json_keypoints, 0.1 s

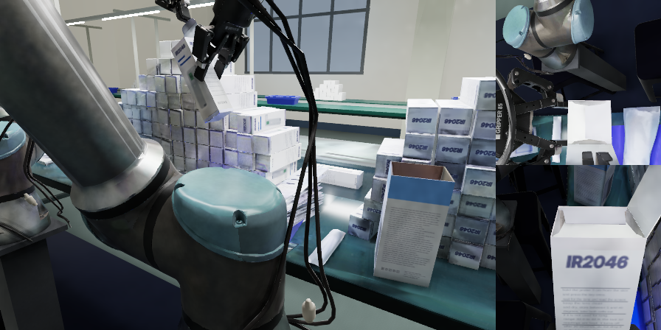R 280 -44 340, 0 50 -87, 100 -1 0, 48. L 319 55 465, -23 -48 -84, 0 87 -50, 5. Camera -245 -486 347, 80 53 -29, 55 -84 0
{"right": {"points": [280.3, -104.4, 443.5, 246.3, -44.1, 339.7, 314.1, -44.5, 339.4]}, "left": {"points": [346.9, 112.9, 566.6, 319.1, 65.6, 459.1, 319.0, 43.7, 471.7]}}

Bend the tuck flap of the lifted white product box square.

{"right": {"points": [280.4, -104.4, 443.4, 246.7, -44.1, 339.7, 313.8, -44.5, 339.4]}, "left": {"points": [346.3, 110.9, 563.5, 318.3, 63.9, 455.9, 318.3, 41.6, 468.8]}}
